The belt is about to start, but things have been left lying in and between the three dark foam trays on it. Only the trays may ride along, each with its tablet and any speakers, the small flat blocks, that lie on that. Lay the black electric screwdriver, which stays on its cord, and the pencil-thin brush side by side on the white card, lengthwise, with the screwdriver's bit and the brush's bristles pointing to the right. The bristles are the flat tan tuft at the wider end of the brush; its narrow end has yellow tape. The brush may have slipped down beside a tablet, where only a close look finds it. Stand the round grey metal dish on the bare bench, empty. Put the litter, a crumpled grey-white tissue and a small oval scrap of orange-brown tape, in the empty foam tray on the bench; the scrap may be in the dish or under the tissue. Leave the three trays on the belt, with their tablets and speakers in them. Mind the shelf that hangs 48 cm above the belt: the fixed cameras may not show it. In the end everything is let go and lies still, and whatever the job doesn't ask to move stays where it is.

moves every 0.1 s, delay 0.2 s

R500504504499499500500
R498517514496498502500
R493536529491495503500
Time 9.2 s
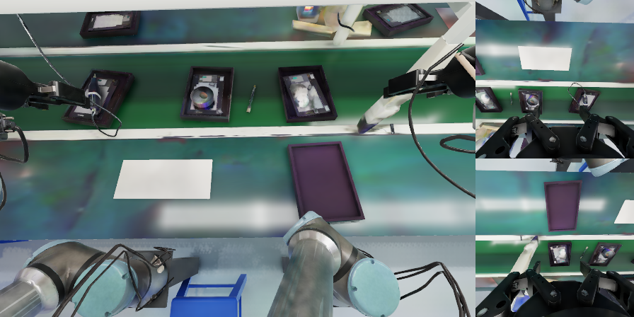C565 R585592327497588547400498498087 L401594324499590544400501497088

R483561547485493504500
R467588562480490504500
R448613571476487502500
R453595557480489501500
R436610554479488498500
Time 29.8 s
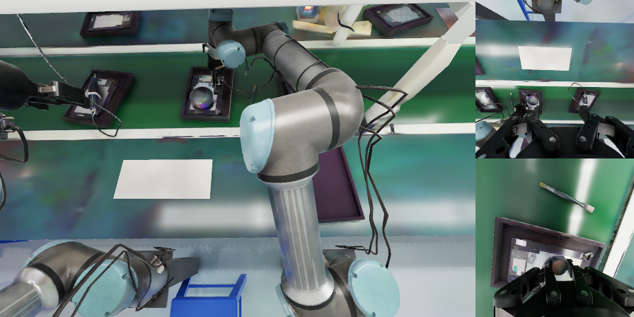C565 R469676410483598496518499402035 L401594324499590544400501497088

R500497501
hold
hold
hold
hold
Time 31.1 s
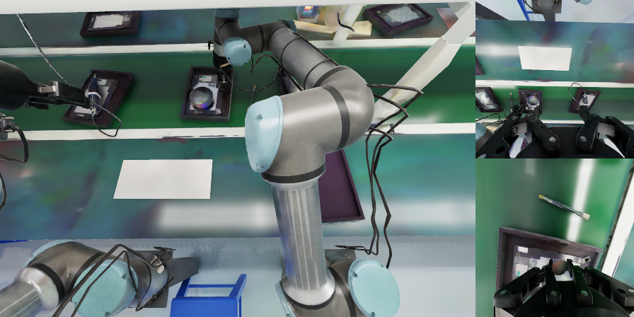C565 R477674411483599497514500401035 L401594324499590544400501497088

R601488476499519497490
R610489465499522496490
R617491452499524496490
R594494458499520497490
R604495444499523496490
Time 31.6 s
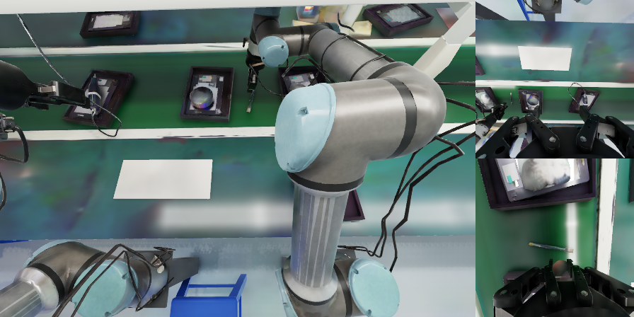C565 R510669405487599500492499400035 L401594324499590544400501497088

R608498429499526496490
R586499440499521497490
R591502425498524496490
R590507412498526496490
R571507427498521497490
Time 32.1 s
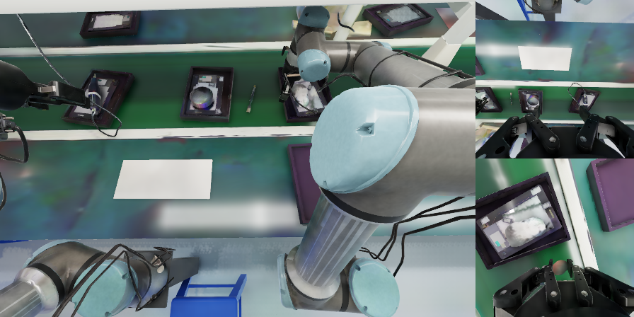C565 R542668389491600502468499405035 L401594324499590544400501497088

R571510415498523497490
R566514407498524496490
R563518397498525496490
R556521393498526496490
R546523397498525496490
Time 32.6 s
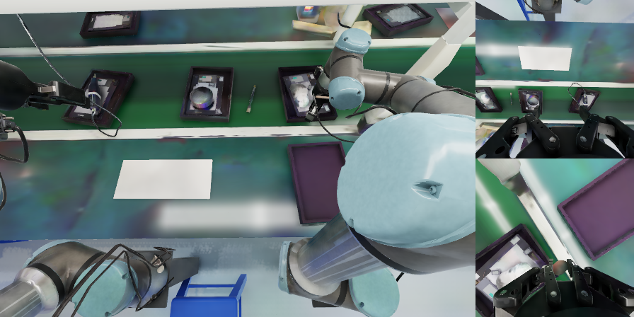C565 R566670365495600502446499416035 L401594324499590544400501497088

R535522408498522497490
R524520424498518498490
R516516444499513498490
R509511464499508499490
R504507479500505499490
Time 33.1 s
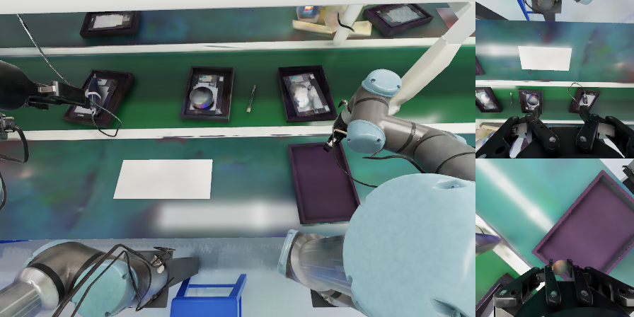C565 R580676337499600500428500431035 L401594324499590544400501497088

R502504489
R501502495
R500501498
hold
hold
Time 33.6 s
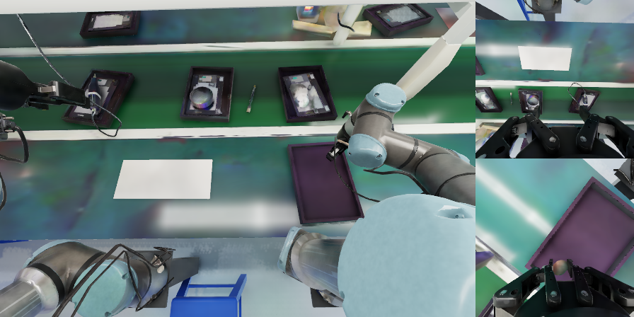C565 R582678330500600500424500435035 L401594324499590544400501497088

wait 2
R500503504
R499506509
R499511510
R499514511
R499517508
R500519505
R500518503
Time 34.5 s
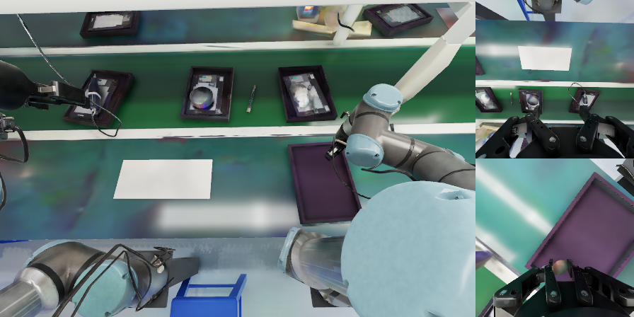C565 R582680332500600500424500435035 L401594324499590544400501497088

R499517501
R499512501499500500515
R499508500499500500515
R499505500500499500515
R500503500500499500515
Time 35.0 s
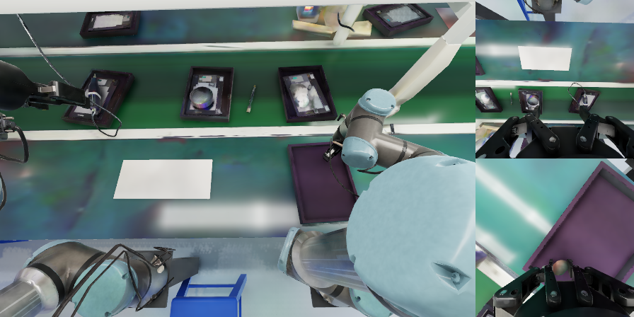C565 R582685333500600500424500435035 L401594324499590544400501497088

R500502500500499500515
hold
hold
hold
hold
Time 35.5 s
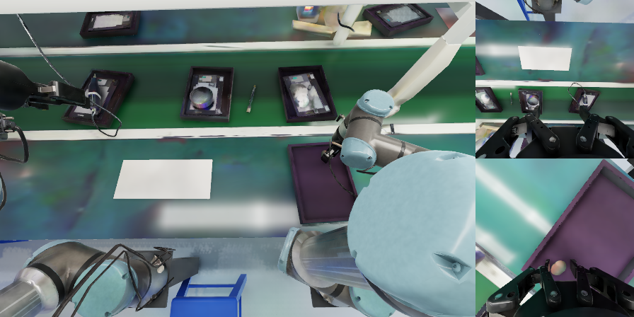C565 R582686333500600500424500435049 L401594324499590544400501497088

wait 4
R500495500
R500490500
R500485500
R500482501
R500480501
R500480501
R500479500
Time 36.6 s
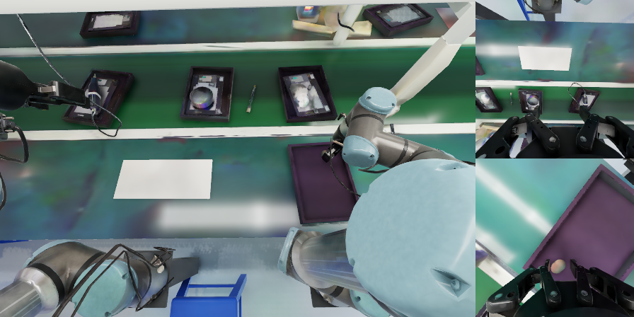C565 R582683333500600500424500435049 L401594324499590544400501497088

R500479500
R500479500500500500478
R500480500500500500478
R500484500500500500478
R500489500
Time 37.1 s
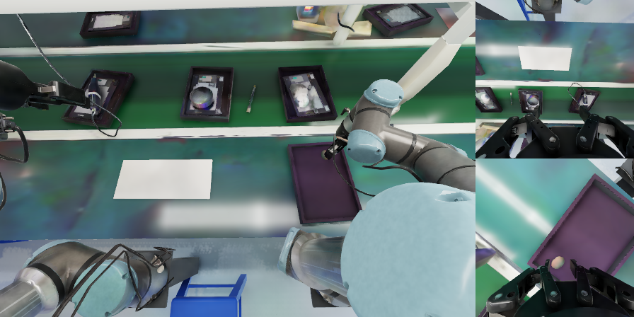C565 R582677333500600500424500435049 L401594324499590544400501497088

R500494500500500500488
R500497500
hold
hold
hold
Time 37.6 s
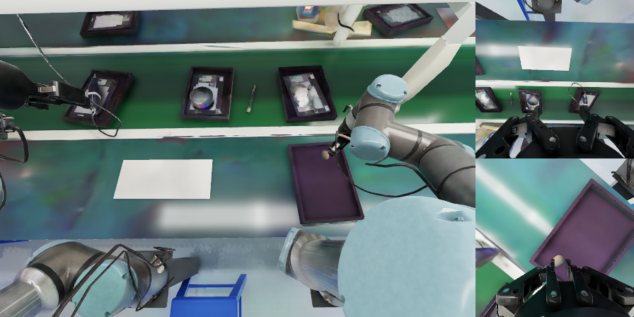C565 R582674333500600500424500435027 L401594324499590544400501497088

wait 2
R499499503
R497497510500502500500
R494494521500504500500
R490490535500506500500
R484487550500508500500
R477484565500511501500
R467483578500513501500
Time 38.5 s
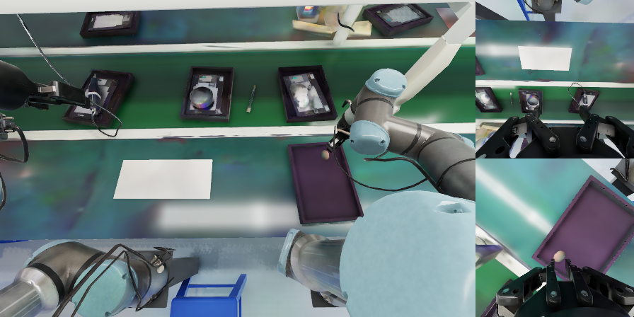C565 R580672337500600500422500437027 L401594324499590544400501497088

R456482589500515501500
R443483597500516500500
R429486602500517500500
R415489604500518500500
R431494579500514500500
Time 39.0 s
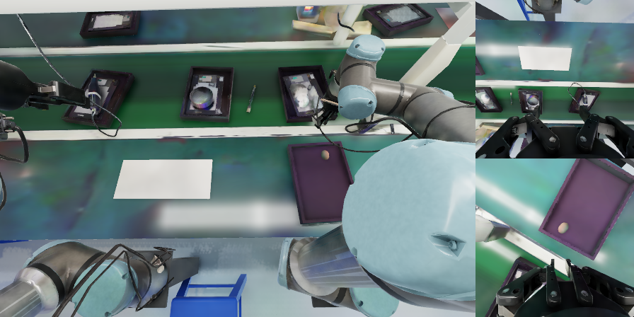C565 R570667361500600500414500448027 L401594324499590544400501497088

R420497577499515500500
R408501574499516500500
R391505576499518500500
R410505558500514500500
R400509554500515500500
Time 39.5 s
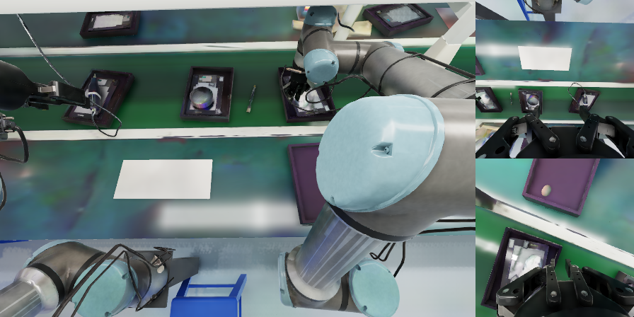C565 R545664387500600500407500463027 L401594324499590544400501497088

R392512548500515500500
R379516544500516500500
R402514532500513500500
R398516526499513500500
R398518519499513500500
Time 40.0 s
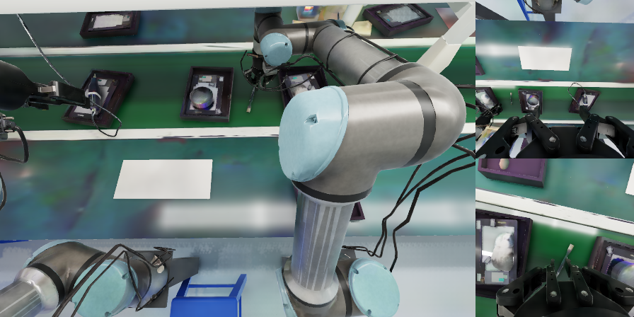C565 R513666404500600500402500479027 L401594324499590544400501497088

R395520514499513500500
R397520509500512500500
R406520504500511500500
R422517500500509500500
R442514498500507500500
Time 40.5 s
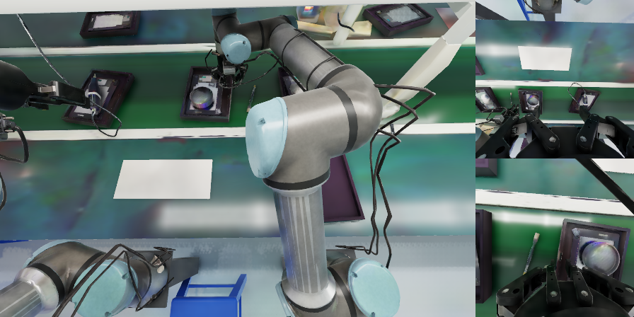C565 R483671409500600500400500492027 L401594324499590544400501497088

R463510498500504500500
R479507498
R489505499
R495504499
R497503499
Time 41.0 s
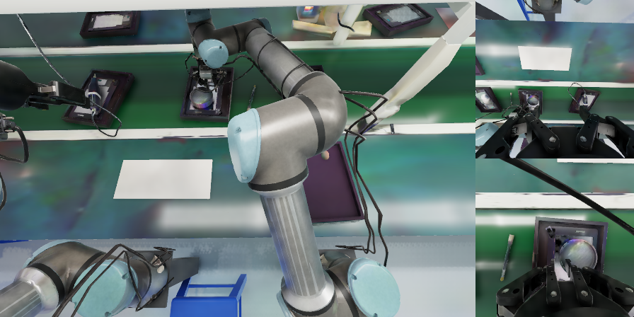C565 R466674409500600501400500499027 L401594324499590544400501497088

R499503499
R499502499
hold
hold
hold
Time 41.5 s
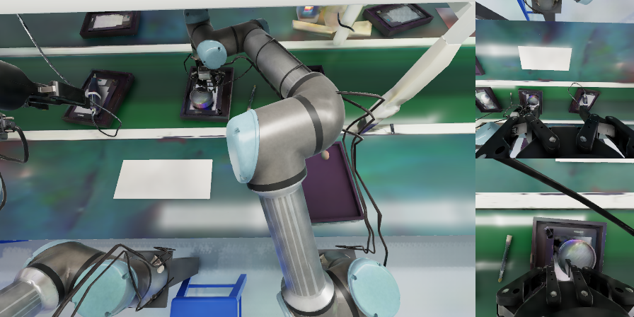C565 R465675408500600500400500499027 L401594324499590544400501497088

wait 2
R500505500
R499509499
R499514499
R499517499
R500514499
R500513499
R500511500
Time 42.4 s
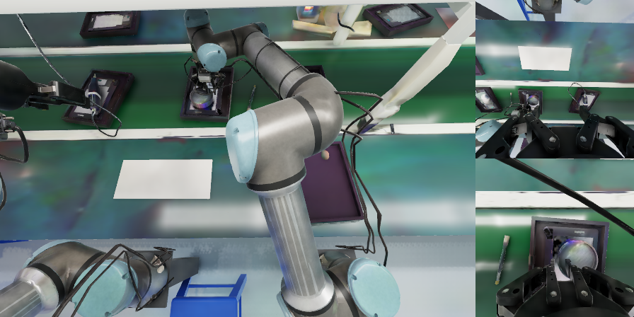C565 R465678408500600500400500499027 L401594324499590544400501497088

R500508500500500500472
R500506500500500500472
R500504500500500500472
R500502500
R500501500500500500482
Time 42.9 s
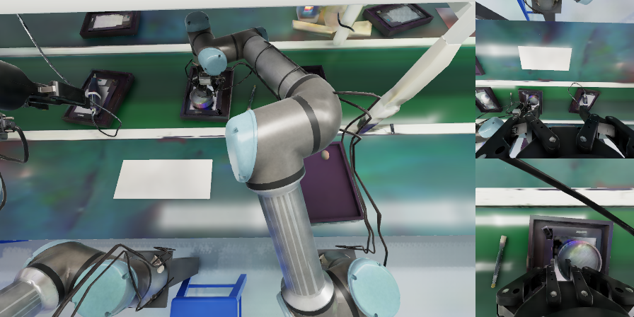C565 R465681408500600500400500499023 L401594324499590544400501497088

R500501500500500500492
R500501500500500500492
R500501500500500500492
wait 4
R500495500
R500489500
R500484500
R500479500
R499474501
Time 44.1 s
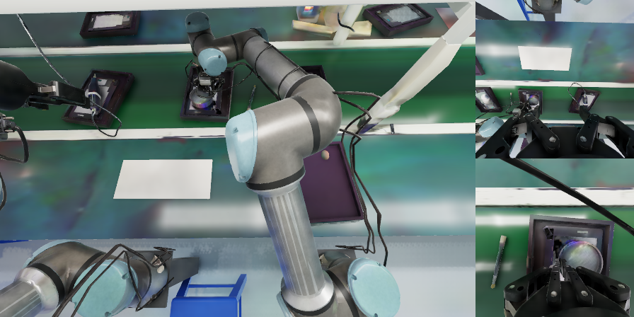C565 R465681408500600500400500499007 L401594324499590544400501497088

R499472501
R499478501
R500483500
R500489500
R500492500
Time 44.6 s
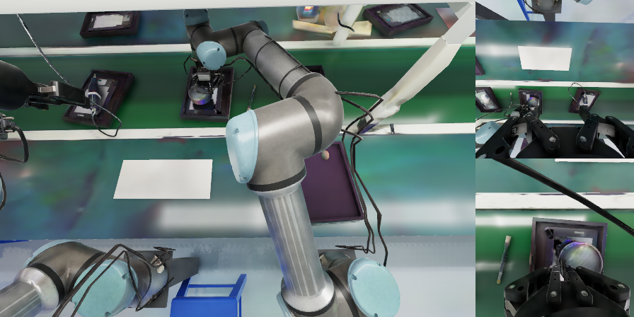C565 R465676408500600500400500499007 L401594324499590544400501497088

R500494501
R500494501
R500495501
R500496501
R500498500
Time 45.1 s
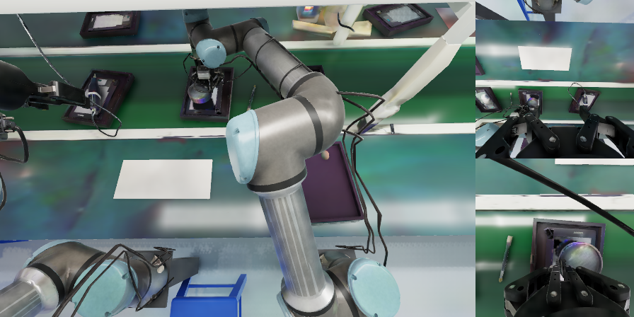C565 R465674408500600500400500499007 L401594324499590544400501497088

hold
hold
hold
hold
hold
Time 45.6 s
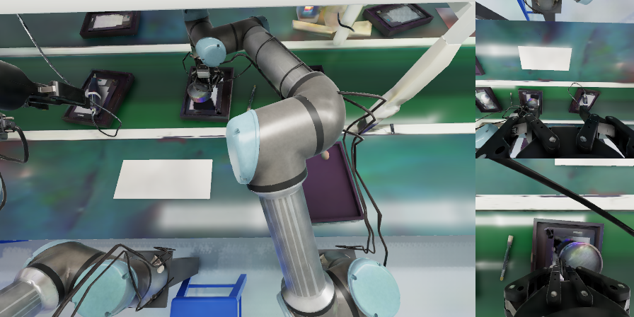C565 R465673408500600500400500499007 L401594324499590544400501497088

R502501499
R506499496
R512497491
R521494484
R530492476
R538491467
R545490458
R551491448
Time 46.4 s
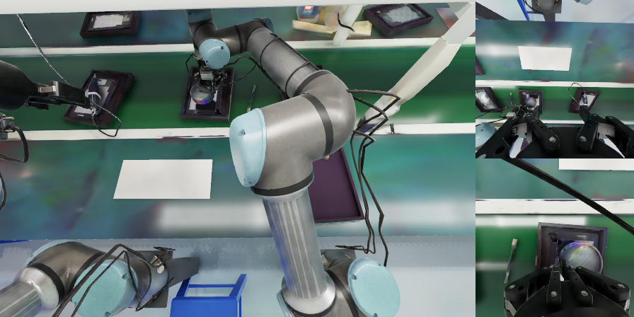C565 R469672404500600500400500499007 L401594324499590544400501497088

R556493438
R559495429
R561499420
R562502412
R561506406
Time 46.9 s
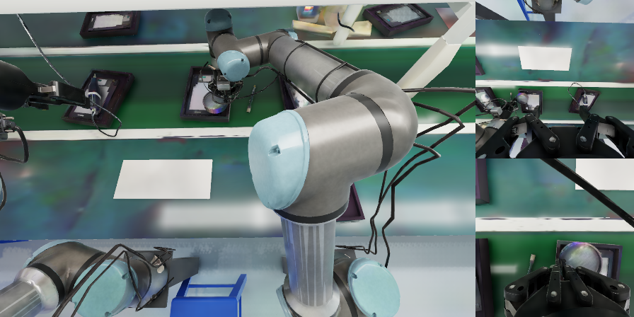C565 R485669389500600500400500499007 L401594324499590544400501497088

R558510403
R554514402
R550517403
R545519408
R539519415
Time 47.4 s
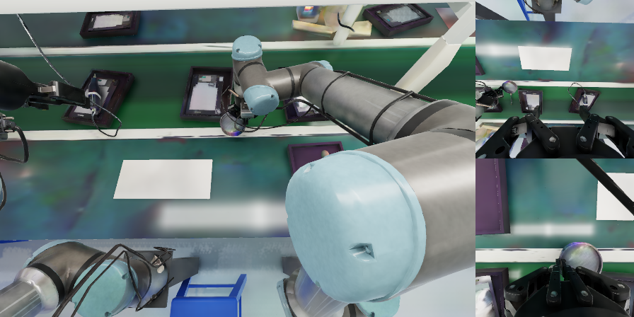C565 R503671361500600500400500499007 L401594324499590544400501497088

R532518426
R525515439
R518512455
R511508471
R507505484
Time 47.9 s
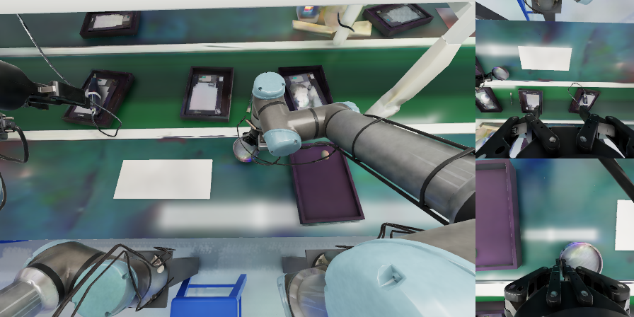C565 R515676337500600500400500499007 L401594324499590544400501497088

R504502492
R502501497
hold
hold
hold
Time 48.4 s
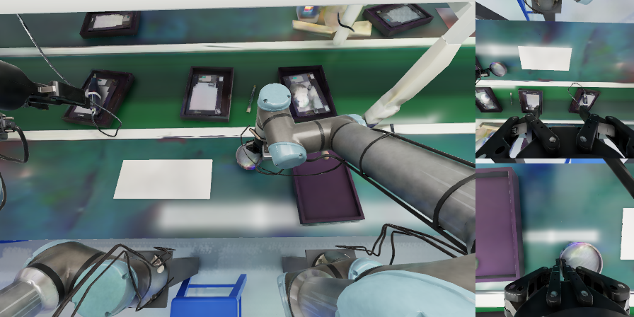C565 R517678332500600500400500499007 L401594324499590544400501497088

hold
R500505500
R500510500
R500514500
R500517500
R500514500
R500513500
R500511499
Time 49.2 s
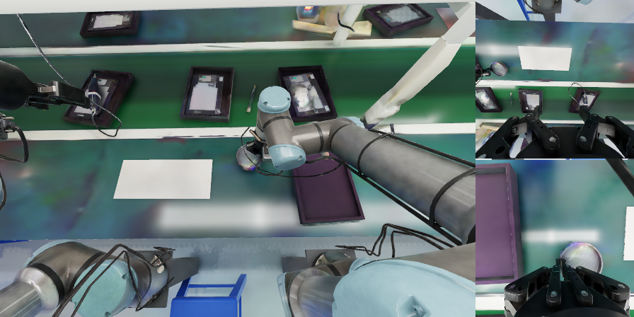C565 R517680332500600501400500499007 L401594324499590544400501497088

R500508499499500500521
R499506499499500500521
R499504500499500500521
R499503500500500500521
R499502500500500500515
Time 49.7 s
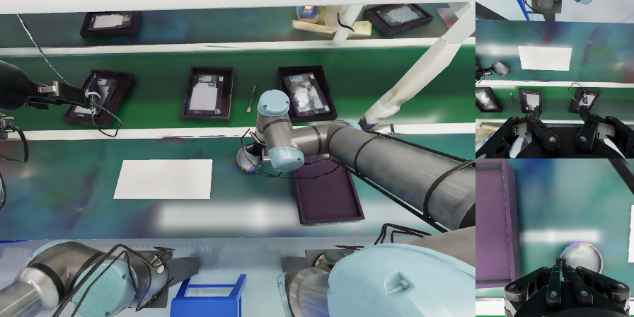C565 R517683332500600500400500499010 L401594324499590544400501497088

hold
hold
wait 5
R501494500500500500508
R501489500500500500508
R501483500500500500540
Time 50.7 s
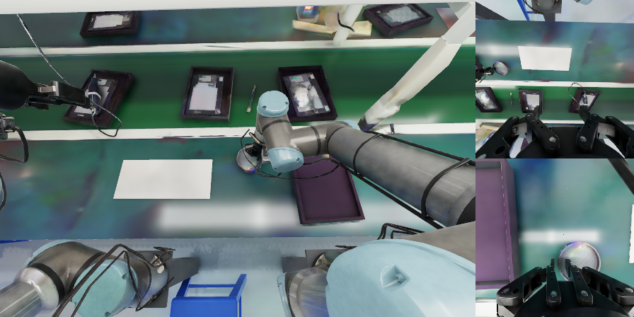C565 R517684331500600500400500499028 L401594324499590544400501497088

R500479501500500500540
R500478501500500500540
R500477501500500500540
R500482501500500500540
R500487501500500500528
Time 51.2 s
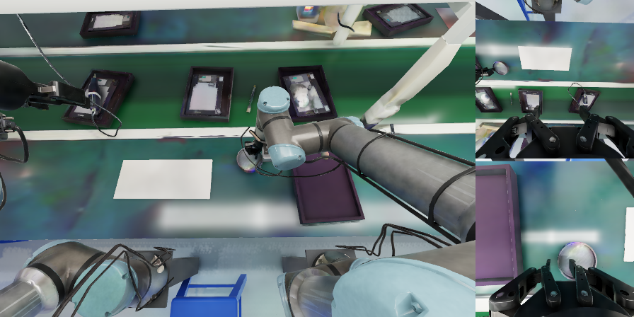C565 R517680331500600500400500499052 L401594324499590544400501497088

R500492501500500500517
R500495501501500500513
R500497501501500500506
R500498501
R501498501
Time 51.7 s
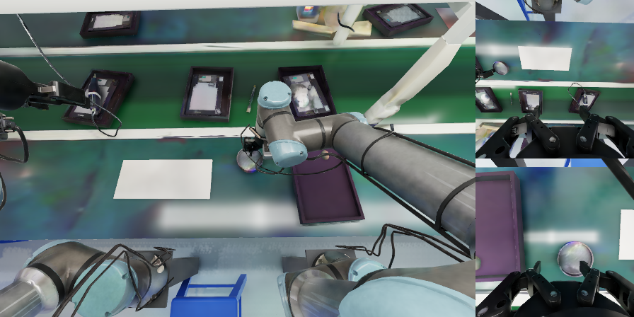C565 R517676331500600500400500499087 L401594324499590544400501497088

R501499501
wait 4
R502500507
R507497526
R517493555499499500500
R530490588499498500500
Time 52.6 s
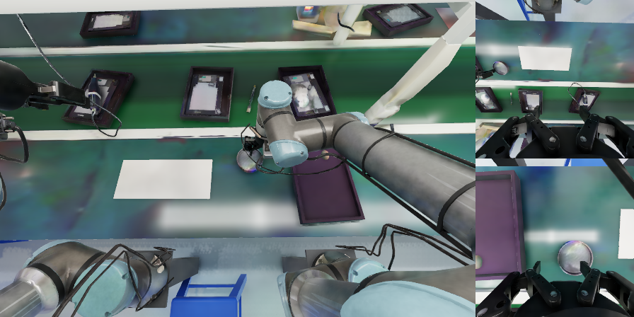C565 R517676332500600500400500499087 L401594324499590544400501497088

R547488617499497500500
R541491598500497500500
R555493611500496500500
R570497619500496500500
R559499596500497500500
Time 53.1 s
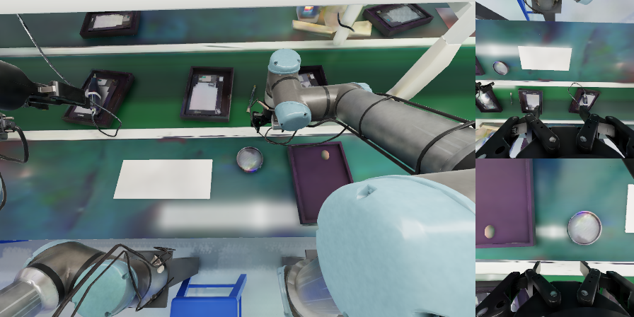C565 R526673357500600500400500497087 L401594324499590544400501497088

R573502603500497500500
R582506601500497500500
R566506579
R571508576500497500500
R566509565
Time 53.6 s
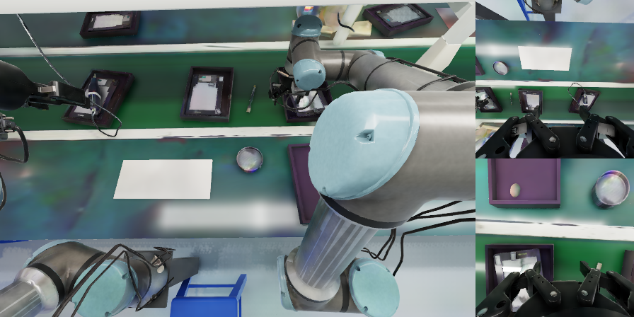C565 R545672389500600500400500493087 L401594324499590544400501497088

R556509552
R541507536
R525505521
R513503511
R506502505
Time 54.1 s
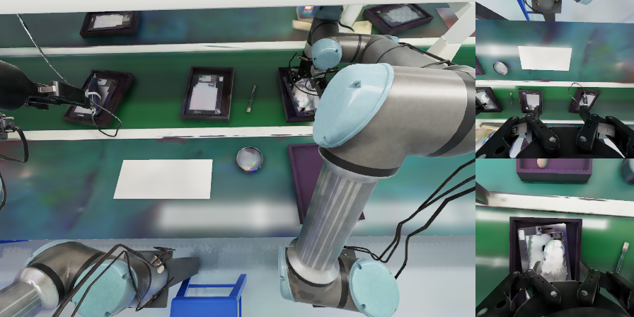C565 R563674408500600500400500491087 L401594324499590544400501497088

R502501502
R501501501
hold
hold
hold
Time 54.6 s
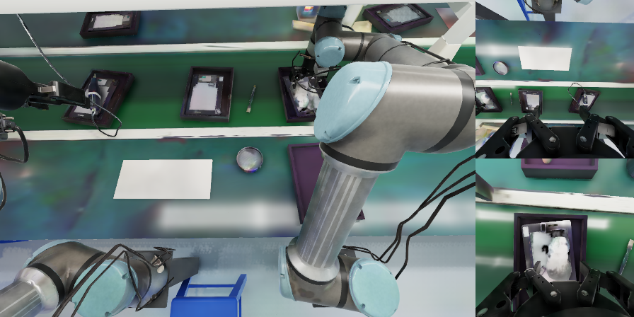C565 R565675410500600500400500491087 L401594324499590544400501497088

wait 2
R500506500
R500511501500501500500
R500517501
R500521501500502500500
R500523500
R500524500
R500524500
R500524500
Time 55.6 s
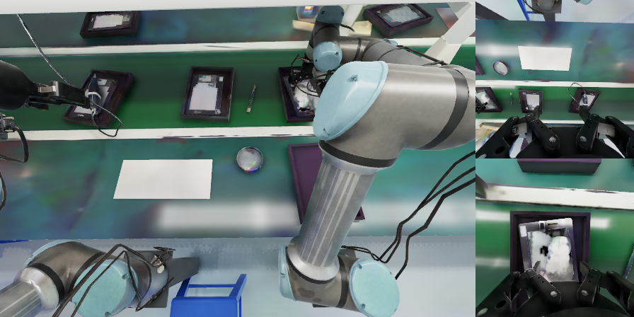C565 R565680410500600500400500492087 L401594324499590544400501497088

R500522500
R500519499
R500514499500500500462
R500509499500500500462
R500505499500500500462
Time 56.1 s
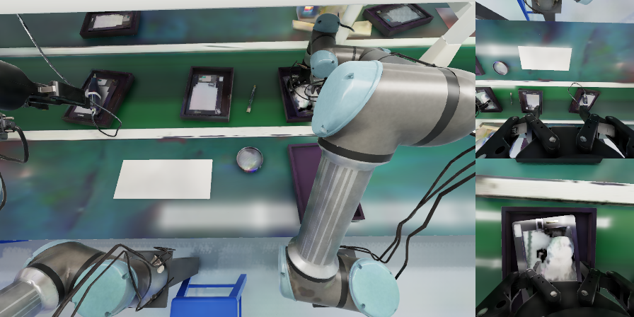C565 R565686410500600500400500493087 L401594324499590544400501497088

R500503500
R500501500500500500472
R500500500500500500485
R500500500500500500486
R500500500500500500486
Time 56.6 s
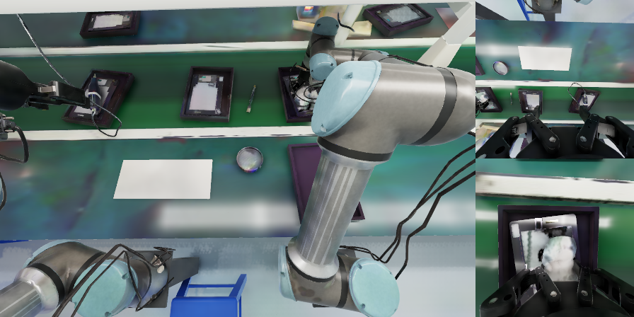C565 R565688410500600500400500493063 L401594324499590544400501497088

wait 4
R500496500
R500493500
R500487500
R500481500
R501476501
R501473501
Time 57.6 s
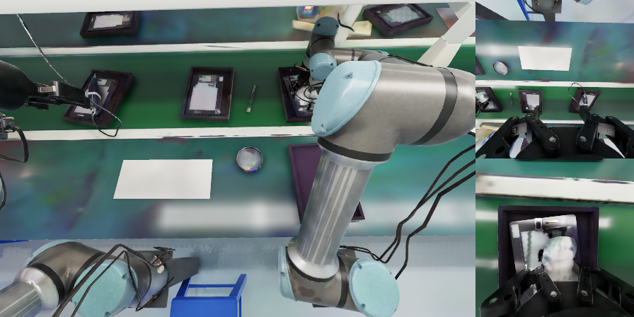C565 R565688410500600500400500493063 L401594324499590544400501497088

R501472501
R500471501
R500473501
R500475501
R500481501
